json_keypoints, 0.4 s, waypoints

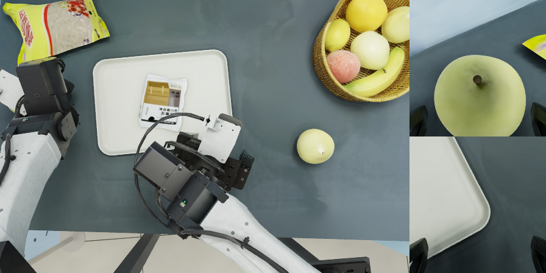R 303 -21 78, 46 -30 -83, -42 -90 10, 97. L 427 364 44, 34 61 -71, 86 -51 -3, 98. Camera 270 20 703, 9 -2 -100, -7 -100 2
{"right": {"points": [248.0, 15.7, 177.7, 327.7, 32.4, 71.9, 279.0, -73.6, 83.4]}, "left": {"points": [386.0, 290.5, 129.6, 477.4, 333.7, 42.1, 376.3, 394.2, 45.8]}}

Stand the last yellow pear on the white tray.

{"right": {"points": [199.7, -37.9, 186.0, 294.4, -38.3, 91.5, 229.7, -136.8, 101.1]}, "left": {"points": [394.9, 304.8, 118.2, 489.5, 352.3, 36.4, 387.1, 410.8, 37.1]}}
